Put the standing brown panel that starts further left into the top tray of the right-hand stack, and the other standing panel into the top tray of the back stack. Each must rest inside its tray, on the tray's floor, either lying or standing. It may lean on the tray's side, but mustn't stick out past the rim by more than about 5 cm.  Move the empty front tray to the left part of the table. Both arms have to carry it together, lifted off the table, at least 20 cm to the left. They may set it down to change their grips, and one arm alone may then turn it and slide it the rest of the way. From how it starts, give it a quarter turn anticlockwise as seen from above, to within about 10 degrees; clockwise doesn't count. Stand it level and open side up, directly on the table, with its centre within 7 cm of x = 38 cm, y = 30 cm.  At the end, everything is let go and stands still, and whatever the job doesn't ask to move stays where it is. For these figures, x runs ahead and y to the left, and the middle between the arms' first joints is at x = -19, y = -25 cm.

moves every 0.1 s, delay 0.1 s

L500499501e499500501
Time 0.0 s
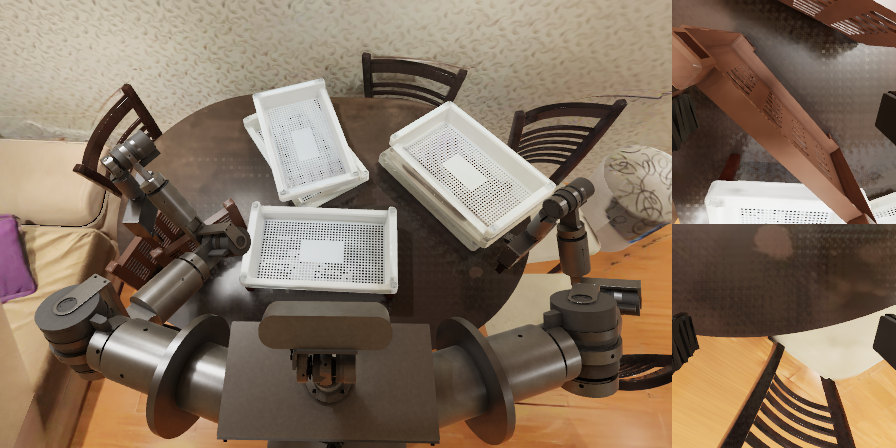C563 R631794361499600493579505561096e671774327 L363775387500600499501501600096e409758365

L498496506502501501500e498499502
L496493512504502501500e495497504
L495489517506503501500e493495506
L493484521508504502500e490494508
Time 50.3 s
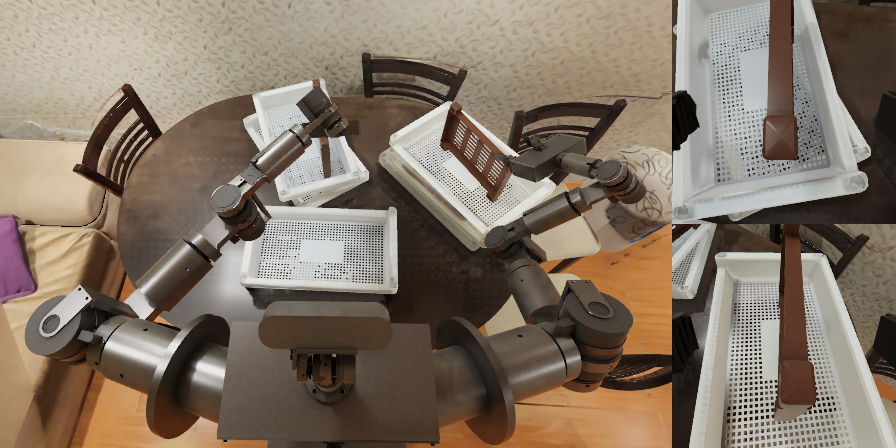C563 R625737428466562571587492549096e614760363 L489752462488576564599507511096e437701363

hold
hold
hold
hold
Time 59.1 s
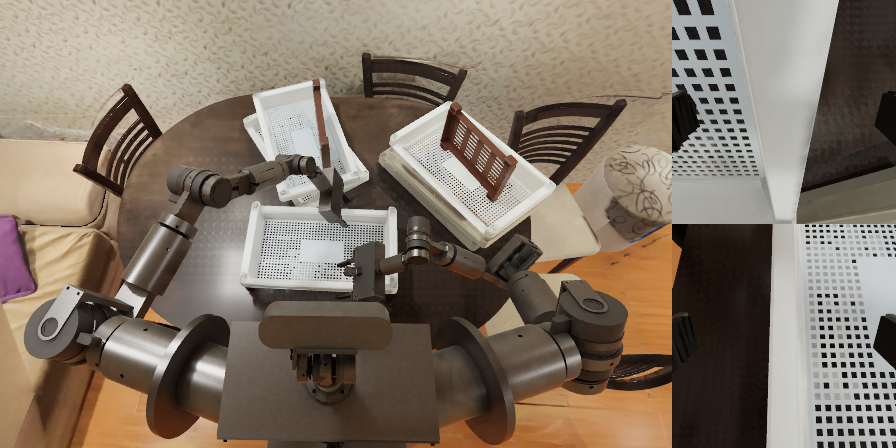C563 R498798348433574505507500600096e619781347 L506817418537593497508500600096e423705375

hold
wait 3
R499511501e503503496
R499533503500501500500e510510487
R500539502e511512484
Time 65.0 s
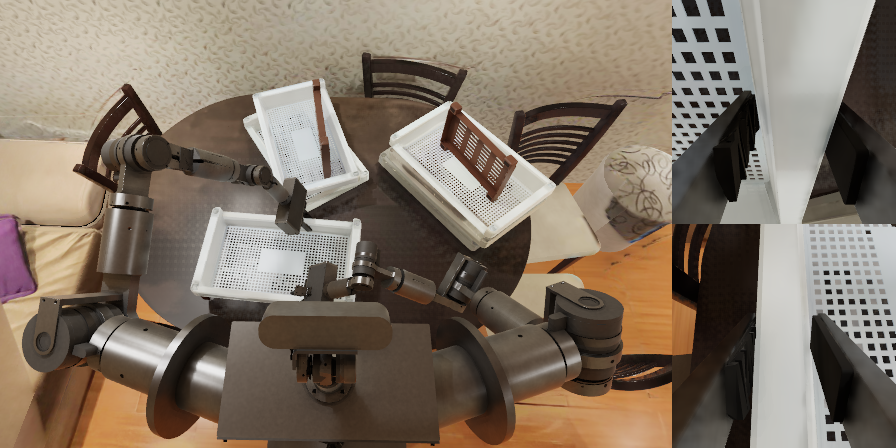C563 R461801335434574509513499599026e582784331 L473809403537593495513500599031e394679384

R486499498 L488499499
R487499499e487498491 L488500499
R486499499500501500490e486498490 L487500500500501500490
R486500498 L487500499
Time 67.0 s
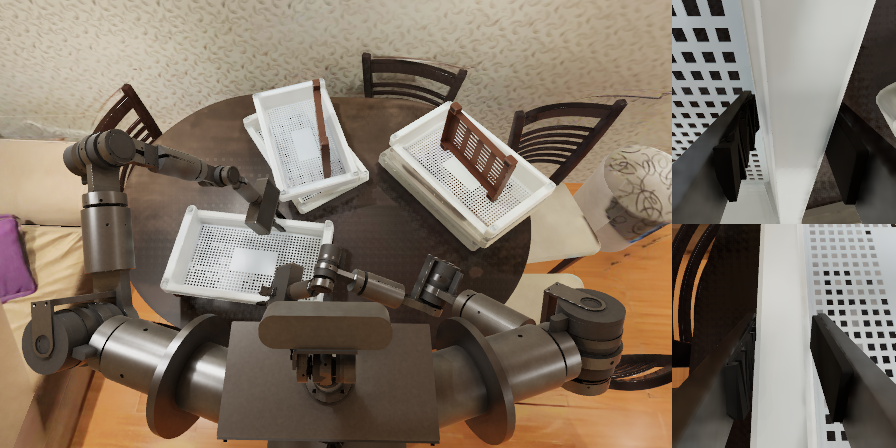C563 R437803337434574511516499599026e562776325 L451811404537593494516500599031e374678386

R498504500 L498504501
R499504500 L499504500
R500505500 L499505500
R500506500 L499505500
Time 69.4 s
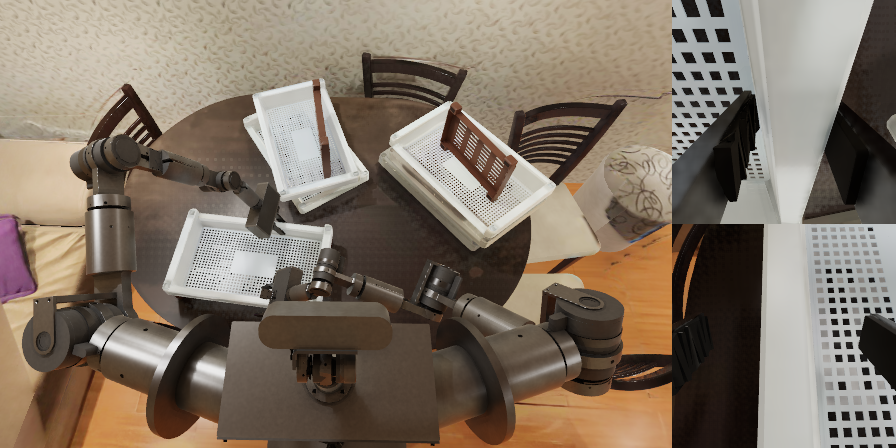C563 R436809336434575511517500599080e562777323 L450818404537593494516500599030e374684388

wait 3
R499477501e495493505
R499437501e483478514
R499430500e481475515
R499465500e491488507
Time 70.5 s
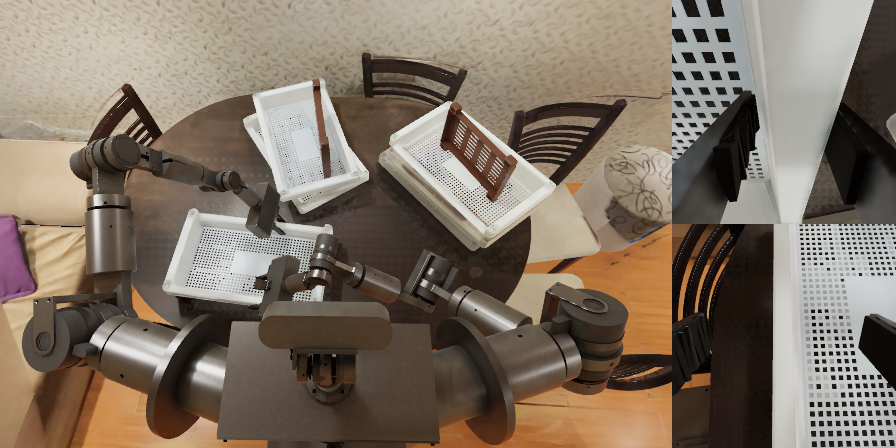C563 R436788336434574511516500599080e557770327 L450817404537593494516500599030e374684388

hold
L500499500501500500490
L500497500
L494497500501501500490
L488499501
L486500502501502500490
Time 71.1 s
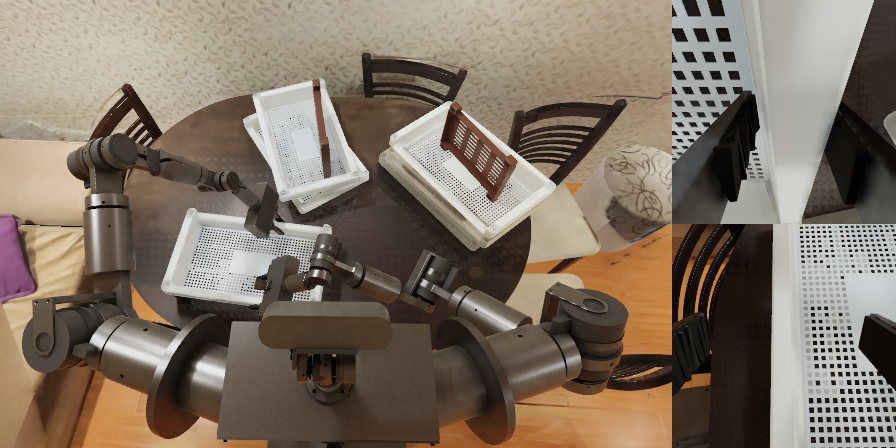C563 R436788336434574511517500599080e557770327 L448817404537593494516499599030e371683388

L486499501
L486499501501503500490
L486499502
L486500502500502500490
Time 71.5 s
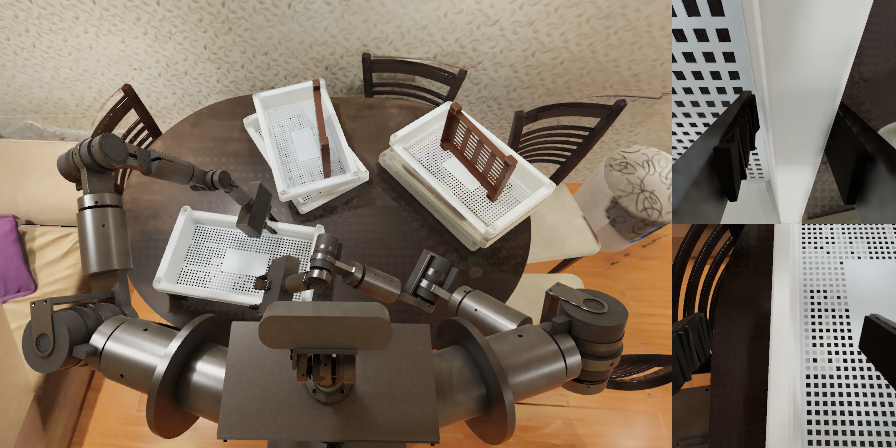C563 R436788336434574511517500599080e557770327 L442816404537593494519499598030e367683387

L489500501
L490500502501502500490
L488500503
L486499503501502500490
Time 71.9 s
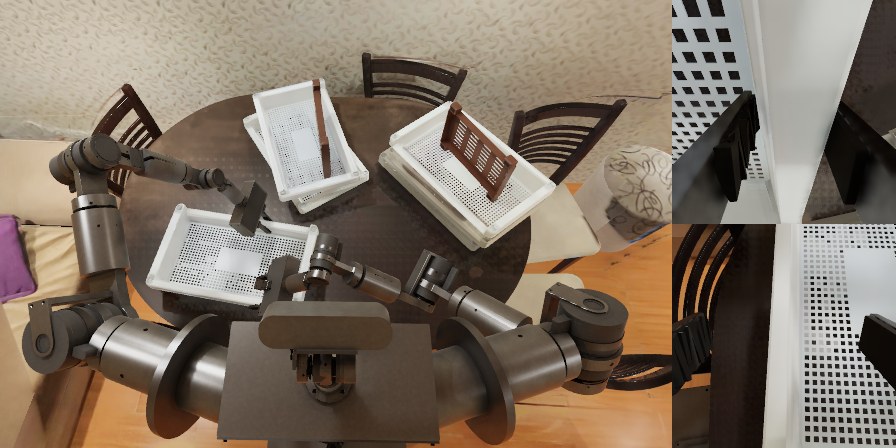C563 R436788336434574511517500599080e557770327 L437816405537593493521499598030e362683387

L486499503500503500490
L486500504
L487500504501502500490
L487500503
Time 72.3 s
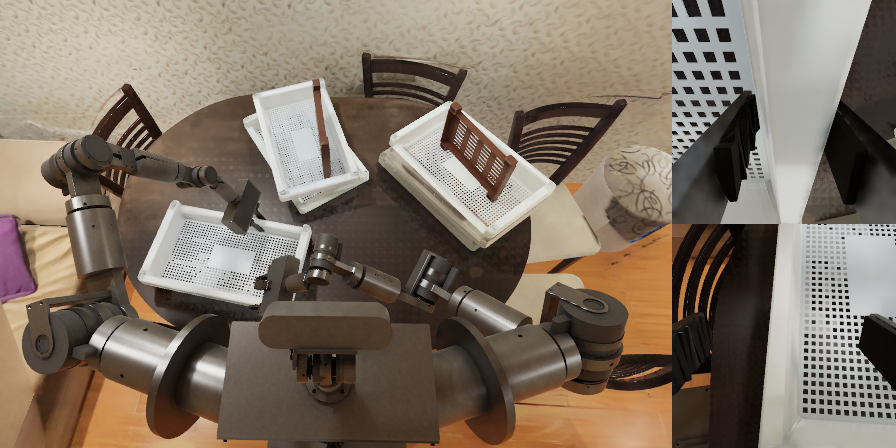C563 R436788336434574511517500599080e557770327 L431816407536593492523499597030e357684387

L490500503
L490500504500502500490
L488500505
L487500505501502500490
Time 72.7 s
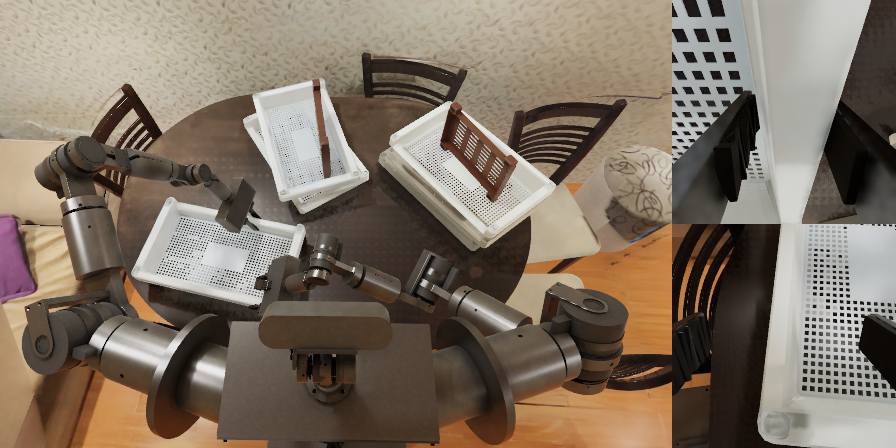C563 R436788336434574511517500599080e557770327 L426816408536593491526499597030e353684386

L487500505
L487500505501502499490
L487500505
L488500506500502500490
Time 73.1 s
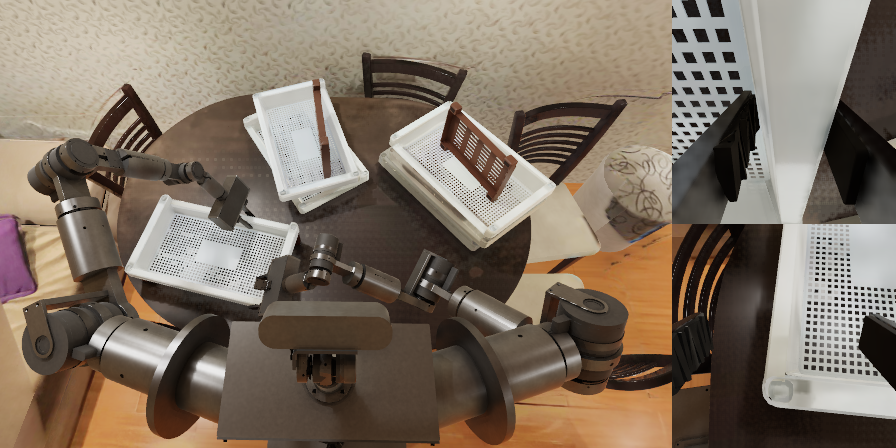C563 R436788336434574511517500599080e557770327 L421816410537593491527499596030e349685385

L488500506
L488500506501502500490
L488500507
L489500508
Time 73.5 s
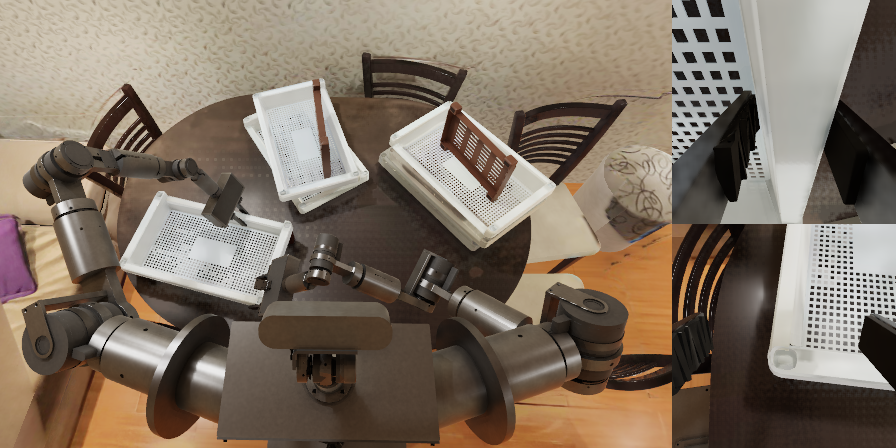C563 R436788336434574511517500599080e557770327 L416816413536593490529499596030e346686385

L489500508500502500490
L488500508
L489500508
L489500508501501500490
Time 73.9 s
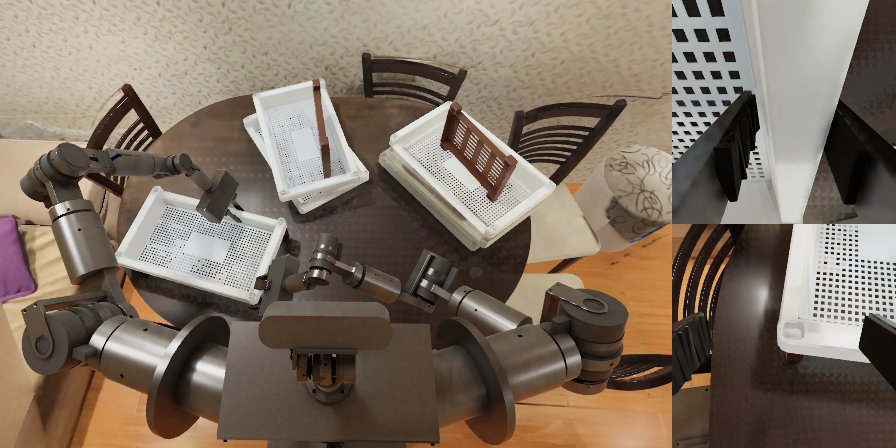C563 R436788336434574511517500599080e557770327 L411816416536593489531499595030e343688384

L490500507
L490500508
L491500510
L491501510
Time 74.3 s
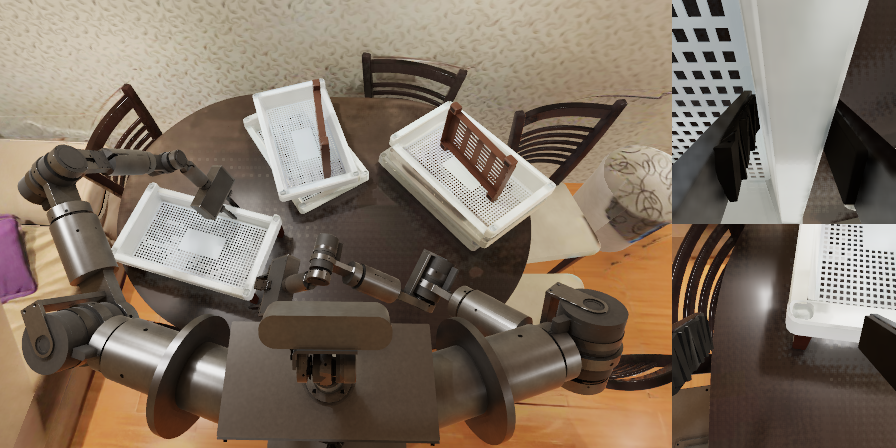C563 R436788336434574511517500599080e557770327 L406816421536593489531499595030e341689384

L491501510
L491500511
L491500511
L490500510500501500490
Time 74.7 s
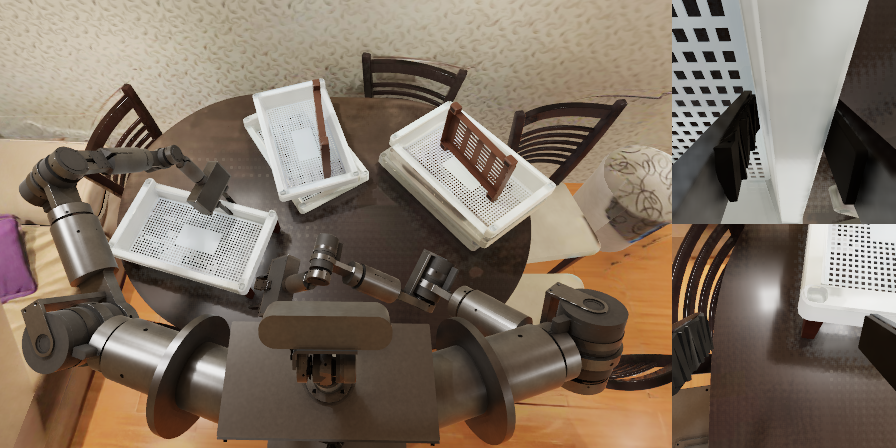C563 R436788336434574511517500599080e557770327 L402816425536593489531499595030e340691384

L490500510
L492501512
L493501512501499500490
L493500512
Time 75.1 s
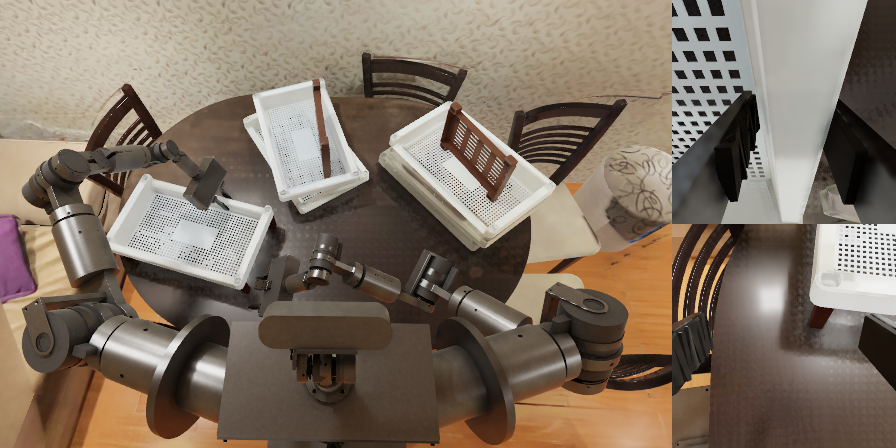C563 R436788336434574511517500599080e557770327 L399816429536593489531499595030e341693384

L493500512500499500490
L493501512
L494501512501499500490
L494500512501498500490
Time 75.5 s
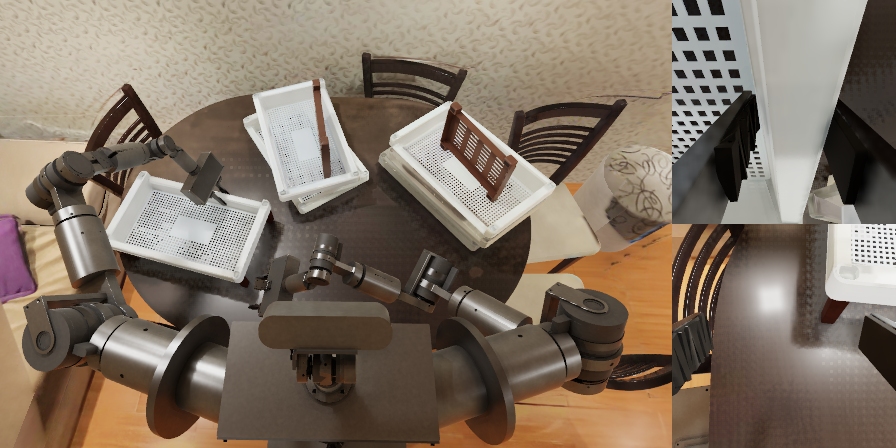C563 R436788336434574511517500599080e557770327 L395816435536593490529499596030e341696384

L494500510
L494501511500498500490
L494501512500496500490
L493500512501495500490
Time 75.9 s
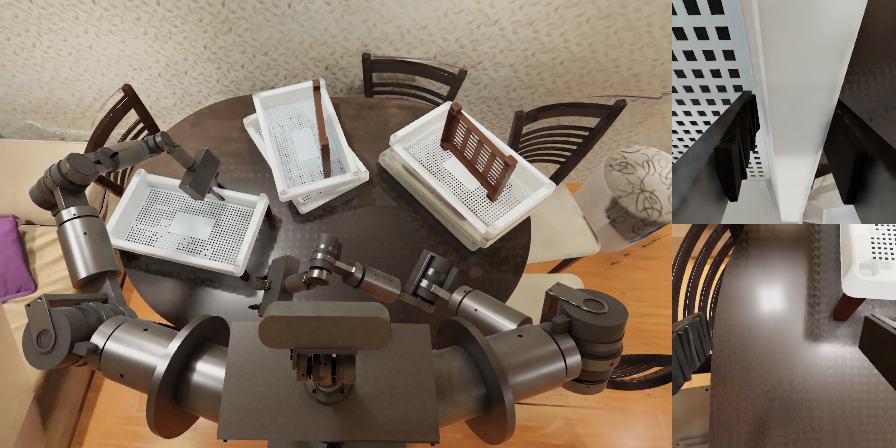C563 R436788336434574511517500599080e557770327 L393816440537593491526499597030e342698385

L493500512500495500490
L493500512500495500490
L494501512500495500490
L494501512500495500490
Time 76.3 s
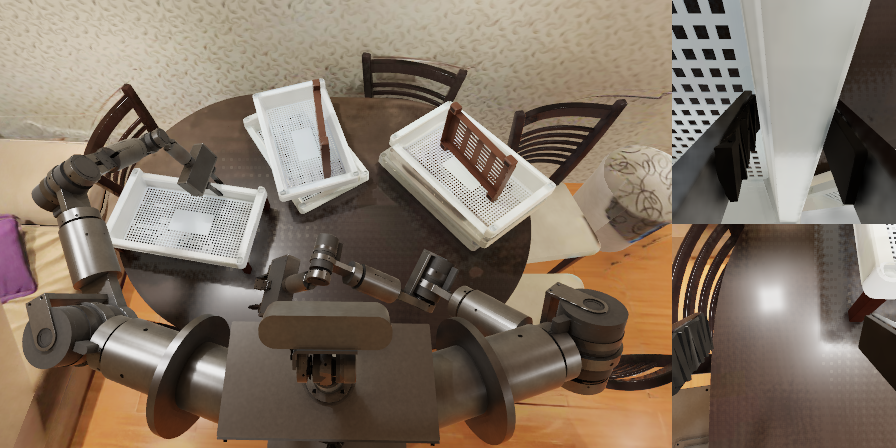C563 R436788336434574511517500599080e557770327 L390816446538593495518499598030e343700385

L494501510500496501490
L493500510500495501490
L491501510500493500490
L490501510500492500490
